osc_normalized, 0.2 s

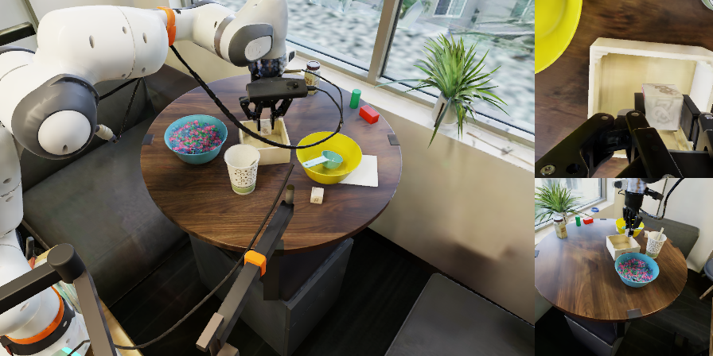R 667 -11 114, -1 0 -100, -84 54 1, 30. Camera 104 -579 755, 49 48 -73, 71 -70 1

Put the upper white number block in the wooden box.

[0.000, -0.004, 0.001, 0.000, 0.000, 0.000, 1.00]
